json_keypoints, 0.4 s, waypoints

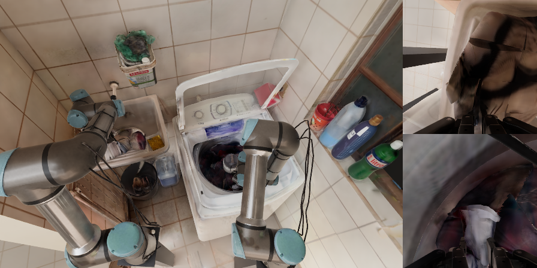R 435 -226 355, -14 -5 -99, 60 79 -12, 30. L 481 512 769, -20 -26 -94, 84 46 -31, 11. Camera -105 14 1737, 56 2 -83, 4 -100 0
{"right": {"points": [452.0, -220.4, 473.3, 420.2, -245.7, 357.6, 450.3, -206.0, 351.5]}, "left": {"points": [505.6, 543.0, 882.4, 494.2, 518.8, 764.4, 468.3, 504.7, 773.9]}}

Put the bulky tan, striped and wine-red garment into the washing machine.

{"right": {"points": [453.4, -220.0, 467.5, 430.7, -233.4, 350.0, 442.7, -217.6, 347.6]}, "left": {"points": [504.8, 542.8, 881.3, 489.0, 516.2, 765.0, 472.2, 507.0, 771.1]}}
